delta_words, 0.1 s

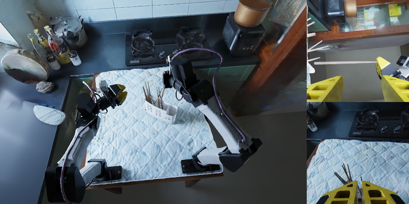R 49 548 514, -31 47 83, 95 11 29, 4. L -155 617 476, 81 -5 59, -1 -100 -7, 44. Camera 958, -2 83 55, 100 3 0

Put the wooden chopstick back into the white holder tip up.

R right 2 down 34 near 2 tipright 7 close 4 L right 0 tipaway 0 open 1
